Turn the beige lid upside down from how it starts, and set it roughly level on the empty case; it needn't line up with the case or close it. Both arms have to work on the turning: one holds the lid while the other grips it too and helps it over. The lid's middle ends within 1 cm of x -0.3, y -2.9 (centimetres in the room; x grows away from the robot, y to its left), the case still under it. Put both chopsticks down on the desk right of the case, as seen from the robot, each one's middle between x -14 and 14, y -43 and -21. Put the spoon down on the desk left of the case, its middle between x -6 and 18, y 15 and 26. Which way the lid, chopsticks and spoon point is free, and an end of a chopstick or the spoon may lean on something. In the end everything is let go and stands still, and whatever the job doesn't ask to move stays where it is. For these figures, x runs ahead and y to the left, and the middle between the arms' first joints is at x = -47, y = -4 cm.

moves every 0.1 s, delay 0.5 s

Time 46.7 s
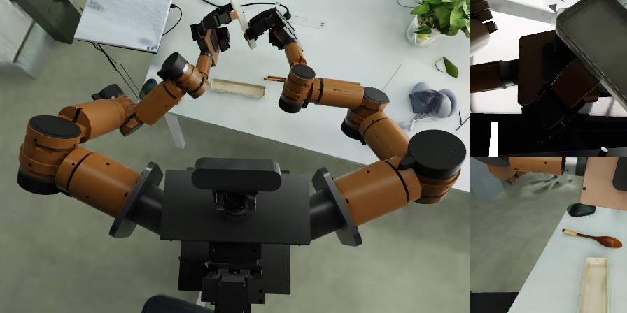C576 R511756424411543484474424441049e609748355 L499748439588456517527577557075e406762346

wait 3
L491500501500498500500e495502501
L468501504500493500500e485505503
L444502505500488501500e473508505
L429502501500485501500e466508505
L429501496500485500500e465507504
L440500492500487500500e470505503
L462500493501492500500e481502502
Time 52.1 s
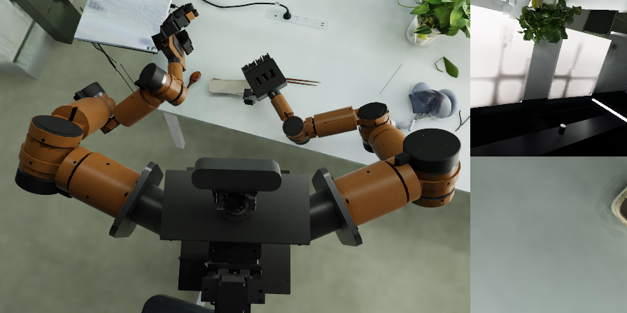C576 R517809400499600500482500402049e616760346 L460749440580456542509577563088e387767350

hold
R500499500500500500531
R500498500500500500531
R500498500500500500510
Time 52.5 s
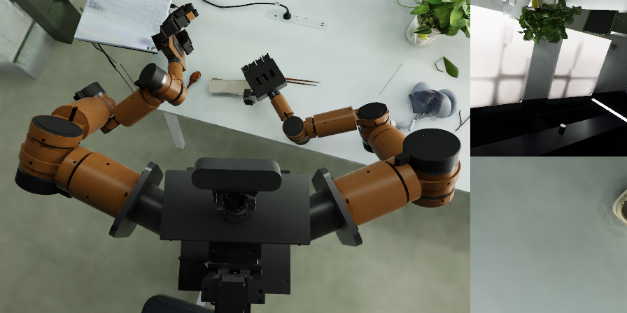C576 R517809400500600500482500402049e616760346 L460749440580456542509577563088e387767350

R500498500
R500497500
R500497500
R500492500
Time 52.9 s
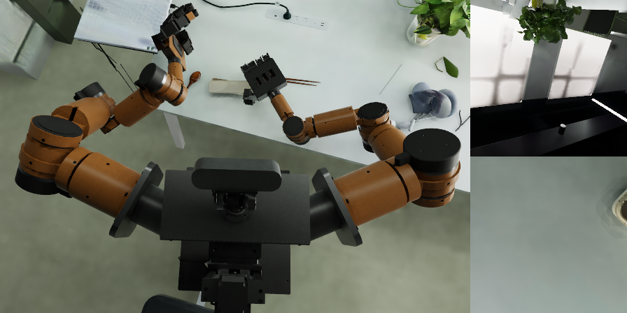C576 R517808400500600500482500402074e616760347 L460749440580456542509577563088e387767350

R500487500
R503479500
R506471501
R510468501
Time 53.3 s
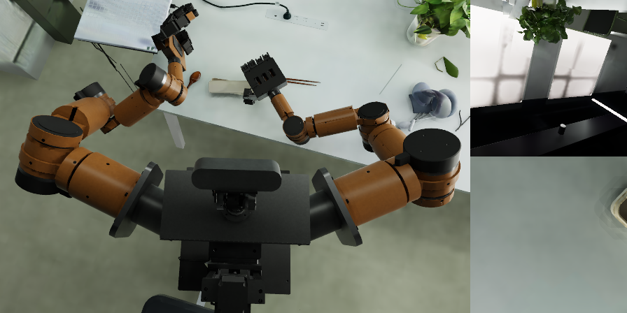C576 R517807400500600500482500402079e616759347 L460749440580456542509577563088e387767350

R514466500e514498503
R519468500e517500502
R522471500
R512484500
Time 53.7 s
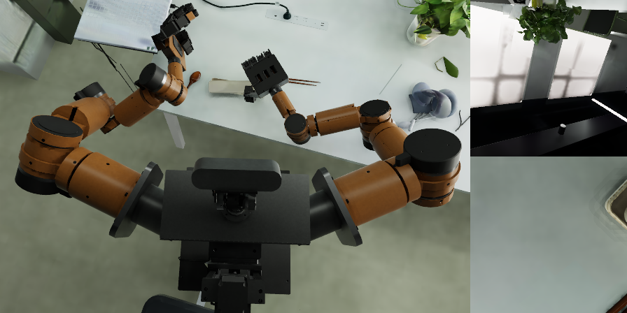C576 R518800400500600500482500402079e618758348 L460749440580456542509577563088e387767350

R502496500
hold
hold
hold
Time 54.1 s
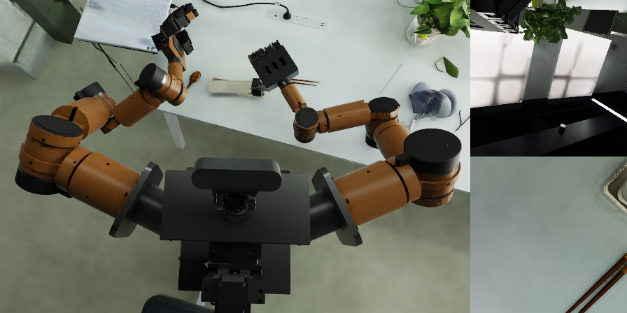C576 R525786400500600500482500402079e623756350 L460749440580456542509577563088e387767350

hold
hold
hold
hold
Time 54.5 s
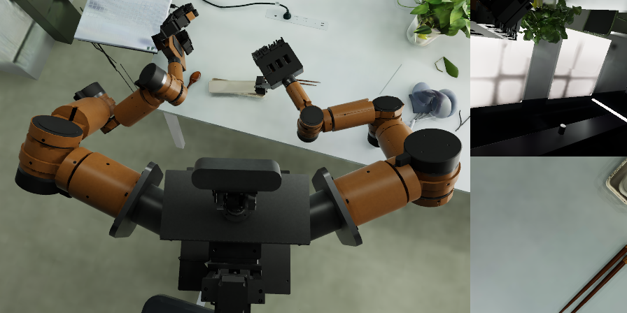C576 R527783400500600500482500402079e625756351 L460749440580456542509577563088e387767350

hold
hold
hold
hold
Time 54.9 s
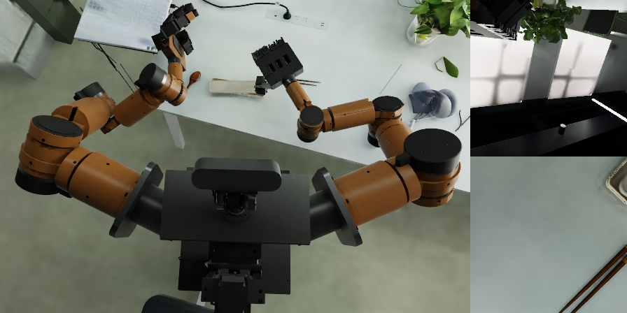C576 R527783400500600500482500402079e625756351 L460749440580456542509577563088e387767350

hold
hold
hold
hold
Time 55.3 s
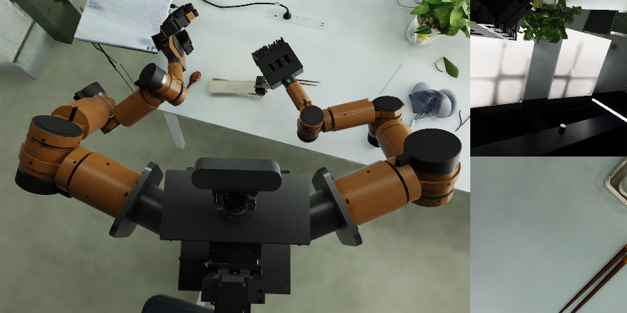C576 R527783400500600500482500402079e625756351 L460749440580456542509577563088e387767350

done
